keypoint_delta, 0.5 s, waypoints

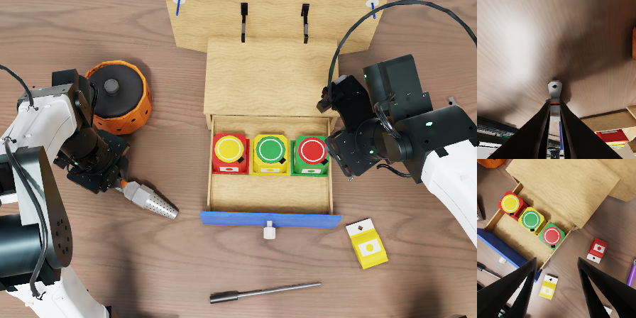R 157 748 309, -25 90 34, 81 0 59, 58. L -232 872 284, 21 97 -13, 49 1 87, 14. Camera 915, -2 94 35, 100 2 0

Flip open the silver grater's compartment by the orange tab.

R500500500503500503496500498 L498499503513500520493501483
